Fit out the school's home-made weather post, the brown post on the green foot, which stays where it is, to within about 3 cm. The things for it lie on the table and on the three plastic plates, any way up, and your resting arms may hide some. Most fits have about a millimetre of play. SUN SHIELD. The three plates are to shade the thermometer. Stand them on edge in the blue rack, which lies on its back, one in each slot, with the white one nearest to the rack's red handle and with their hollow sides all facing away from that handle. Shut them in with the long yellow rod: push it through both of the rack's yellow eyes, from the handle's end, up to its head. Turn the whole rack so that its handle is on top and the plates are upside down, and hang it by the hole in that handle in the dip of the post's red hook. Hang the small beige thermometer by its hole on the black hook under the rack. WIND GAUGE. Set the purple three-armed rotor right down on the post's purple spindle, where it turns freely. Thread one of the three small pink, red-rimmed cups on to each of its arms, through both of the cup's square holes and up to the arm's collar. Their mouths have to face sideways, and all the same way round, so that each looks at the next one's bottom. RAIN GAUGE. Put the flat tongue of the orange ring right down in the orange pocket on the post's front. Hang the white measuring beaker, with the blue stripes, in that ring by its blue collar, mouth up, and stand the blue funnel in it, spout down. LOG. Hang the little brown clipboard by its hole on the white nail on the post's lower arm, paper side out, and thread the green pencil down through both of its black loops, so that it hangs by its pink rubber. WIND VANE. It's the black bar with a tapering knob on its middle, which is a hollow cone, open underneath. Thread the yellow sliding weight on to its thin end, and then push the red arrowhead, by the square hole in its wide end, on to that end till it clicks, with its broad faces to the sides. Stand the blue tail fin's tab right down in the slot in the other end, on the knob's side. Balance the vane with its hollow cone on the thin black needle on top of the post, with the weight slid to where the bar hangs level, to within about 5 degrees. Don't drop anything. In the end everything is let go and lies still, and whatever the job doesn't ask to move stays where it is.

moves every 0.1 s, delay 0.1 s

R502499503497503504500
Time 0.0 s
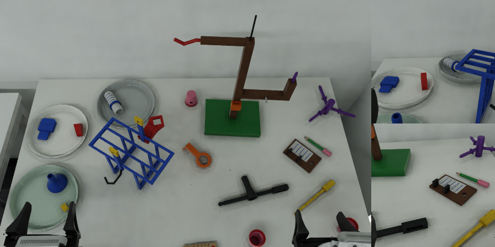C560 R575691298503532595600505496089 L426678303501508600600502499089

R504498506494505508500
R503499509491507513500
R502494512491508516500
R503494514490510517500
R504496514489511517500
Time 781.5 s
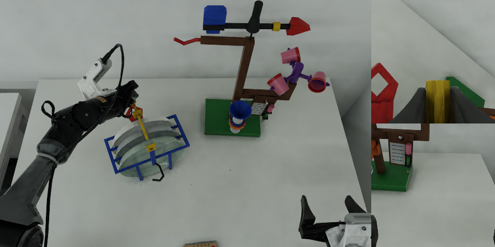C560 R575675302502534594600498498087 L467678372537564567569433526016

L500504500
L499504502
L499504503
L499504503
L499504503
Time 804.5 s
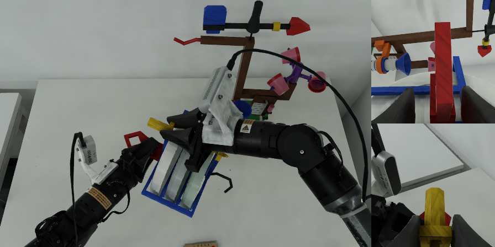C560 R491629321414538533539508592022 L484654325562512577518402502033

hold
L502499500500501499474
L502499500500501499474
L501500500500500499487
L500500500500500500493
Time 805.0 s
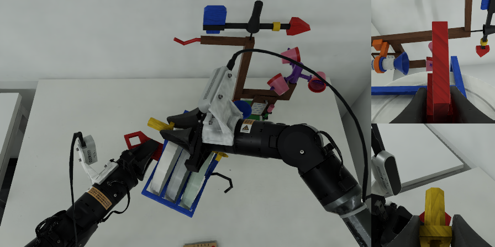C560 R491629321414538533539508592022 L484653325562512577516401502014

L501500500501500501493
L501501500500500500493
hold
hold
hold
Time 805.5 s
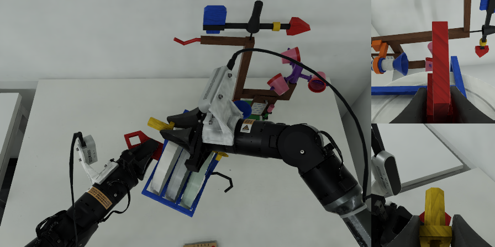C560 R491629321414538533539508592022 L484653325562511577516401501014

R500501500500500500518
R500501500500500500518
R508499497499500500513
R514500495 L498490500501500496490
R518501494 L498484500502500495490
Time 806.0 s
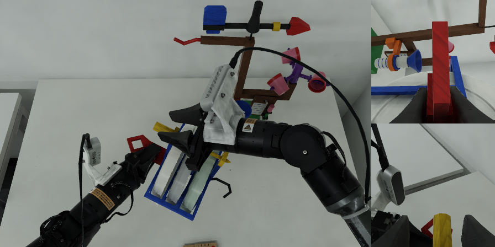C560 R491626321413535534539508592038 L485658325562517576522402504014

R514505495499499497500 L498485500503500495490
R512508495498499497500 L498486500503499497490
R510510497498499496500 L498489501503499497490
R510511497498499496500 L498493501
R509511497497499497500 L499497500
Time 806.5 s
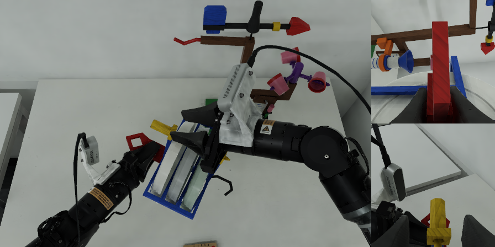C560 R497622318413534535540508591039 L485654325563513577518402502014

R509511498497499497500
R509511498497498497500
R508512499498498497500
R505513499498498497500
R502514500497499497500
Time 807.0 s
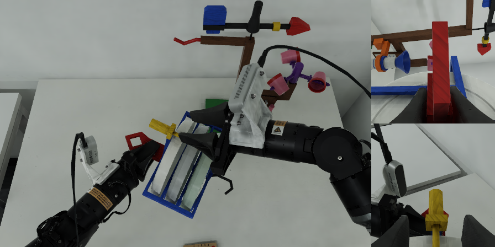C560 R500621317413534535540507592039 L485654325563512577517401501014

R501514501497499497500
R501515502497499497500
R500515502497499496500
R500512502497499497500
R500508502
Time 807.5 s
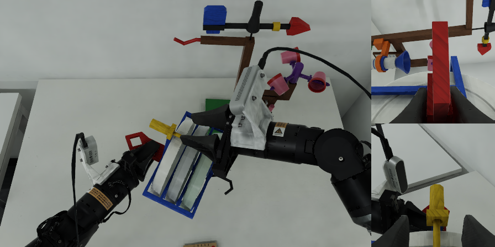C560 R500622317413535534539508592039 L485654325563512577518402501014

R500507503
R500506503
R500504502
R500502501
hold
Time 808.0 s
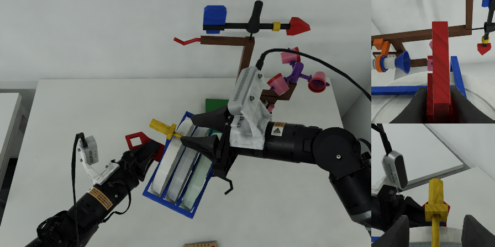C560 R500624317413537533539509592039 L485654325563512577517402501014

hold
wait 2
R510498498502505500500 L500503507500500506490
R520497497503509500500 L500504513501499512490
R529496493504513500500 L501504520502499519490
R533492489504514501500 L502504524504500523490
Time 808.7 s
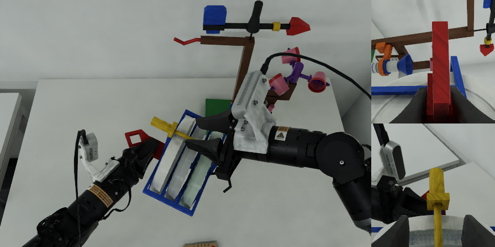C560 R504626316415538537543508590039 L485654327562514577523403500014

R536493486504516502509 L501504526505500524490
R538495485504516502509 L500504527505500525490
R538502488502517502513 L499504527505500525490
R537508491501517502509 L497503528505500524490
R536515494500518501512 L496503529505499524490
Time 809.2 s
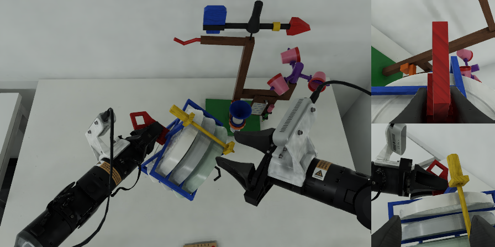C560 R518625308423537553559507581052 L486654337556526579551415491014

R536517497501518501508 L494502531504499524490
R536519501502518500512 L492501536504497525490
R536520504503518499508 L490500540504496526490
R533520506503518498511 L490500543503494523490
R531520508503517498508 L489499544502493520490
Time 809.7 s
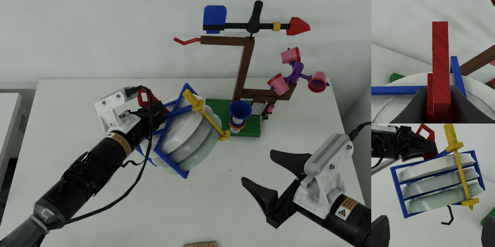C560 R532634303436538567574508566070 L486654352546535582575435486014

R526514509503514499505 L489498536502493517490
R526516509504514498508 L492496532505494518490
R529519509504516498507 L495494530506495521490
R533522509504518498509 L494492529508495524490
R534523510504518498506 L492491526509495526490
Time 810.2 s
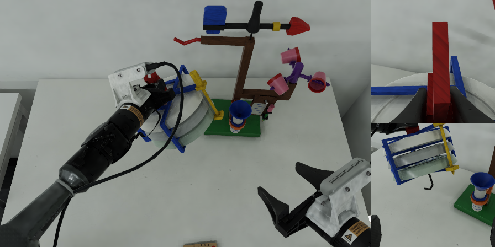C560 R542644302451538578586506551083 L486656368534539586587453487014

R534523510505518498500 L490490522509495526490
R535523510505518497500 L489488521510494526490
R536522510506518497500 L488486520510492525490
R536522509506518496500 L487483519510491525490
R535522509506518496500 L486479518510490521490
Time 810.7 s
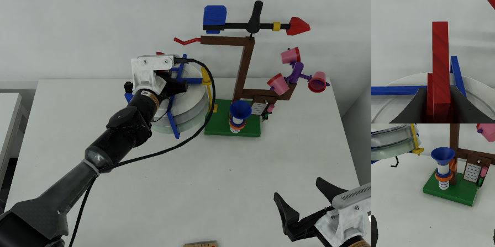C560 R555657301468539587595506532087 L490658379524538589596481482014

R535522509506518495500 L485476516510489517490
R534521508506517495500 L484474513510488514490
R531517507506514494500 L483472510510488511490
R522509507506510494500 L480472505508489509490
R520505507506508494500 L478470503508489507490
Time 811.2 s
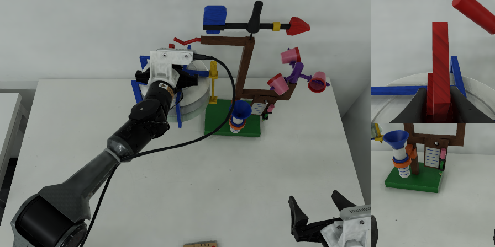C560 R566669301487537592599505512087 L495658386518534592598494483014

R519504507505508494500 L476469503508489507490
R519504507505508494500 L476468503508489507490
R516501507504507495500 L475469501508489507490
R514499506504505495500 L474468499507489507490
R513498506504505495500 L474468499507489506490
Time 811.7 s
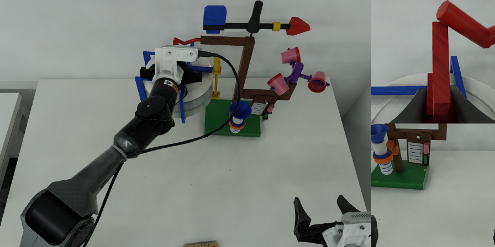C560 R570674301494536593600503505087 L497658388518532593598494483014

R513499505504504494500 L473467499507489506490
R513500505503504494500 L473468499507489506490
R512500505503504495500 L473468499508489507490
R511498506503504495500 L473468498508489507490
R508495506503503495500 L472468497507489506490
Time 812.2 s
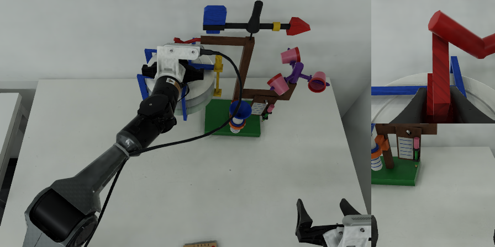C560 R572677300499537593600503500087 L498657390518530594598494483014

R507493506504502494500 L471467496507489506490
R507492506504501494500 L471467496507489506490
R506492506504501495500 L471468496506489506490
R506492507504501495500 L471468496506489506490
R505492507504501495500 L472471496506490505490
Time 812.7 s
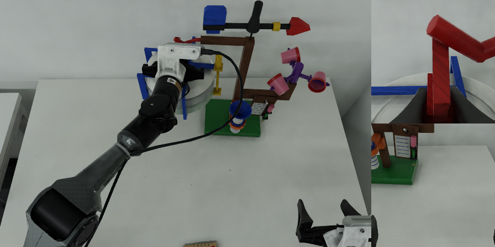C560 R573677300500537593600501499087 L497657390516529594599496484014

R505493506503501496500 L476474496505492504490
R503497504 L482478496504494503490
R502499502 L488485497503495502490
L492503501499496502490
L497516503497497501490
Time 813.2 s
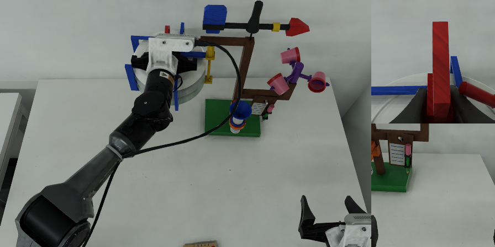C560 R575675302503534594600498498087 L491645389510522597600500490014

L499515503497499500490
L500514503
L501512502
L501508501
L501504501
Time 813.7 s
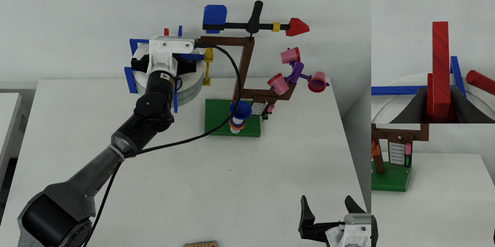C560 R575675302503534594600498498087 L491648389508524597600501492014

hold
hold
hold
hold
hold
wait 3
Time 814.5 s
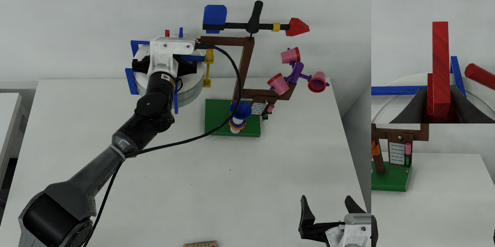C560 R575675302503534594600498498087 L491649389508525596600500491014

L499498497
L498497495
L500498497
L502498499
L503498500500499499490
L505499500
L506500500
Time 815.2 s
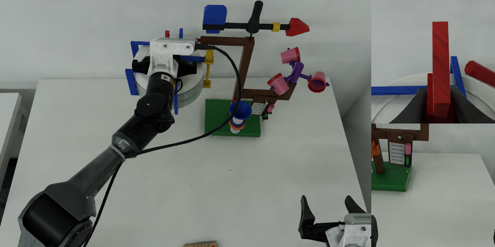C560 R575675302503534594600498498087 L491649389508525596600500491014

L506502499
L505502499
L505501500
L506499500
L504499500501499500490
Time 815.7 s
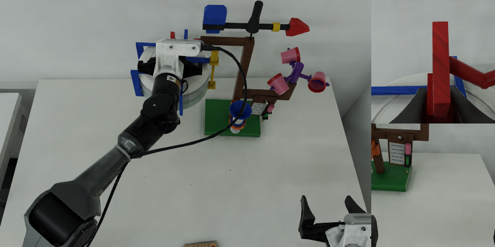C560 R575675302503534594600498498087 L495650389509526596600500491014

L504500499
L505502499
L504502500
L505501500
L505500500
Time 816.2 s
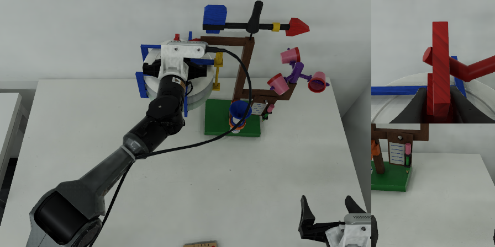C560 R575675302503534594600498498087 L497652388509526596600499491014

L503499500
L503500500
L504500499
L503499500
L502500500
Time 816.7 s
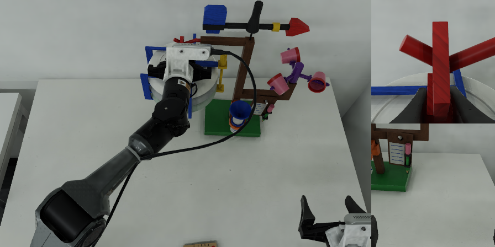C560 R575675302503534594600498498087 L500654388510526596600499490014

L500502500
L498504500501499502490
L498505499
L497503499
L496501500501498501490
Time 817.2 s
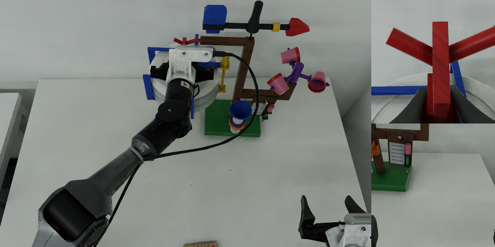C560 R575675302503534594600498498087 L501654388510525596600499490014

L496501500
L496501499
L496501500
L496501500
L496501500
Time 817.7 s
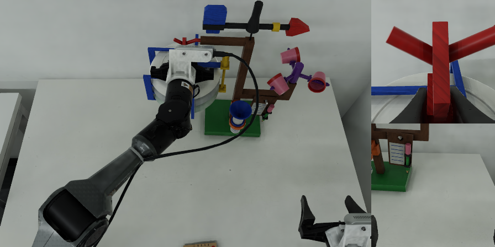C560 R575675302503534594600498498087 L501654388510525596600498490014

L496501500
L496501500
L497501499
L498501499
L498501499
hold
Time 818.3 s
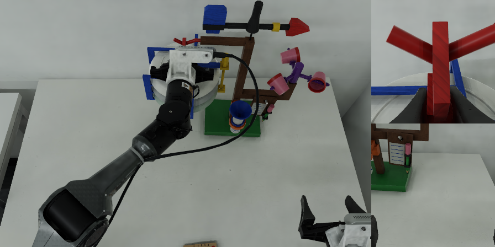C560 R575675302503534594600498498087 L501655388509524597600500491014

hold
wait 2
L499500501500500500516
L499500500500500500516
L495493491501499500512
L493490483500498499500
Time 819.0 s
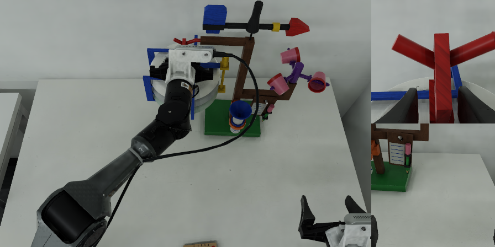C560 R575675302503534594600498498087 L500652388509523597600499491028

L494494480
L498500482
L500506486
L501511491
L504515493498500503500
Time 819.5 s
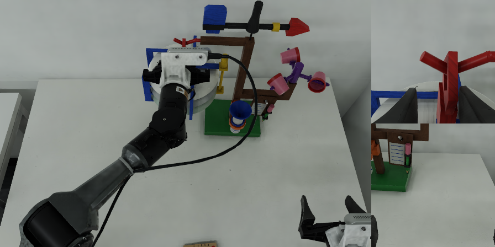C560 R575675302503534594600498498087 L497646381508521597600497493029

L505517495497501503500
L506518495497501503500
L507519495497501503500
L507517496497501502500
L505516498497501502500
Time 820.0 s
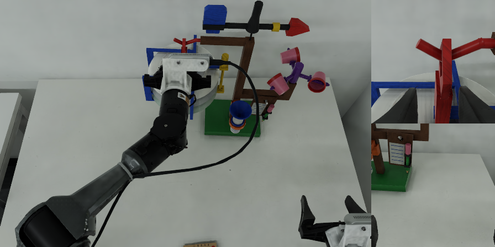C560 R575675302503534594600498498087 L498647378508522597600498492029

L503514500498501502500
L503514501498500502500
L503514501498500502500
L504514502498500503500
L503514502498500503500
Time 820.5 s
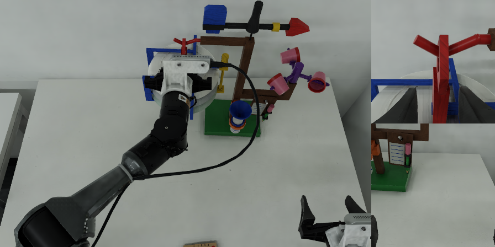C560 R575675302503534594600498498087 L499648377509522597600498492029

L503512502498500502500
L501509501
L500504501
hold
hold
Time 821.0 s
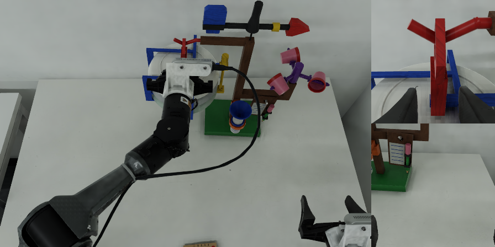C560 R575675302503534594600498498087 L499651377508524597600499491029

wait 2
L503497485495502497500
L507494471491504494500
L506494473492504494500
L507494469491505493500
L508499464488506492500
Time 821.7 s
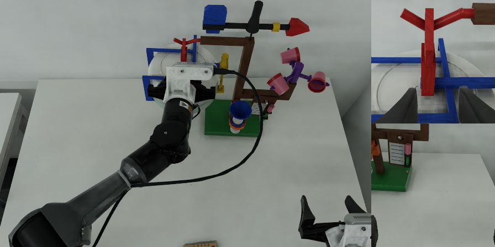C560 R575675302503534594600498498087 L501650371512531594599495489029

L509501464488506493500
L510508463487508497506
L511515462487510502506
L511517466488511503500
L512521466489512506500
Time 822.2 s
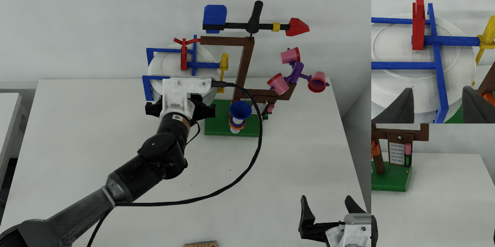C560 R575675302503534594600498498087 L501653356518546587598491485034

L513524466489514508500
L513520473491512507500
L514523473491513507506
L514526471491515508506
L513521477493513506500
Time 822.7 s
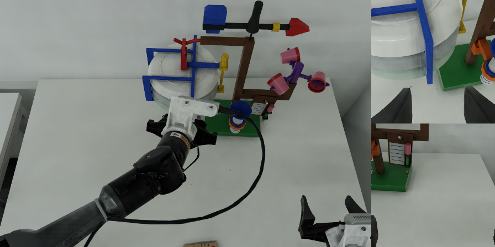C560 R575675302503534594600498498087 L503661344521560577596501472038

L514523475493514507500
L515525472492516507500
L515530468490518509506
L516533466490520510506
L516533465490521509506
